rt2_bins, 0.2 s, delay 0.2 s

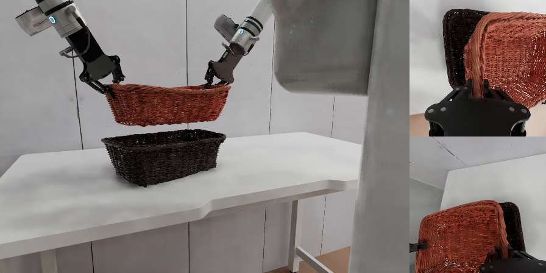R 415 44 223, 9 57 -81, 22 -81 -54, 17. L 345 309 219, 18 -50 -85, 22 -82 53, 16. Camera -298 367 235, 90 -39 -19, -39 -92 0

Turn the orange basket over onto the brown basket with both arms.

0 127 128 128 128 128 128 255 128 128 128 128 128 128 255
